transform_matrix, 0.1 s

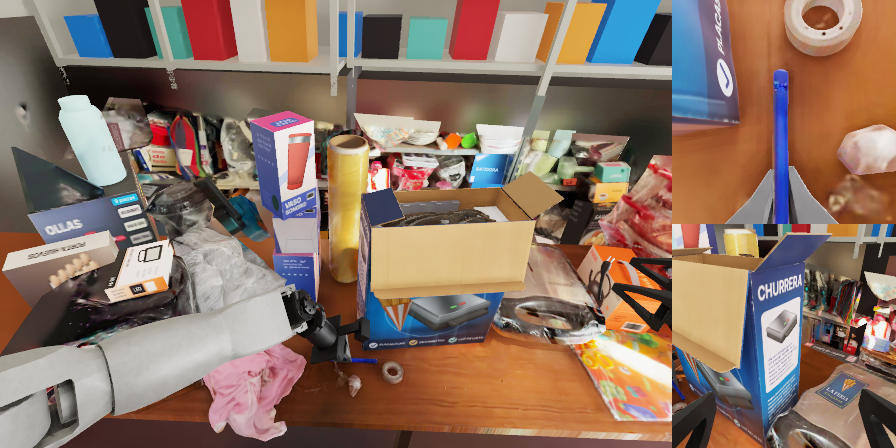R 560 -431 316, 75 65 -7, 66 -75 0, 89. L 602 41 14, 3 -51 -86, -99 8 -8, 9. Base. Camera 153 59 711, 82 1 -58, 1 -100 0
right matrix: 0.053 0.656 0.753 0.560 0.044 -0.755 0.654 -0.431 0.998 -0.001 -0.069 0.316; gripper: 0.089
left matrix: -0.109 -0.993 0.034 0.602 -0.855 0.077 -0.512 0.041 0.506 -0.085 -0.858 0.014; gripper: 0.009
base: 0.000 0.000 0.000

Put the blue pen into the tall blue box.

left matrix: -0.108 -0.994 0.029 0.600 -0.855 0.078 -0.512 0.041 0.507 -0.080 -0.859 0.013; gripper: 0.000
